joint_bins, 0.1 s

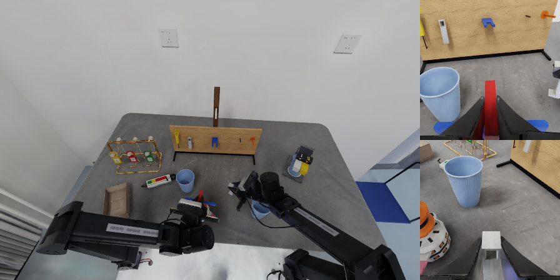R joints 30 66 32 3 -26 -16, 265 -70 151, 44 75 -49, 86 -50 0, 16. L joints -83 73 41 -20 -68 -50, 190 57 184, 94 -13 -32, -14 -99 1, 11. Camera -101 2 845, 67 4 -75, 7 -100 1

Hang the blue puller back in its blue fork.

129 144 143 128 153 143 0 142 129 133 139 140 146 0
